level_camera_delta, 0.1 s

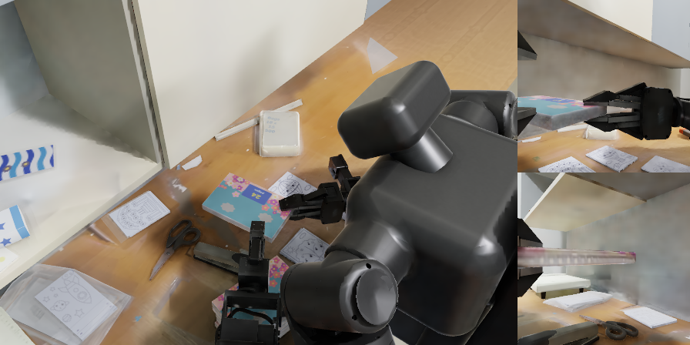R 60 812 668, -99 -1 -16, -1 100 1, 18. L -1 771 566, 7 1 100, 1 100 -1, 47. Camera 986, 0 72 69, 100 0 0

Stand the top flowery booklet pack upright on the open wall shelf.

R498484502499506500482 L502500501500500501499
